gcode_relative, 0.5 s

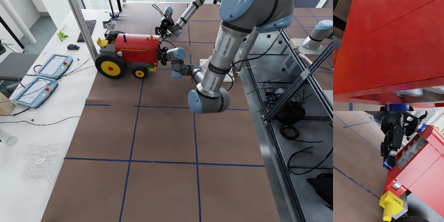R 486 -214 141, 25 91 -34, 75 4 66, 30. L 463 -1 130, 46 -65 -61, -4 -70 71, 33. Camera 375 1114 1009, 2 -56 -83, -100 -3 0

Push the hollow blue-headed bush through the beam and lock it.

T1 G91 G1 X0.0 Y0.0 Z0.0 A0.0 B0.0 C0.0 S29.9
T2 G91 G1 X-0.4 Y-0.1 Z0.8 A10.8 B-1.0 C0.2 S0.0
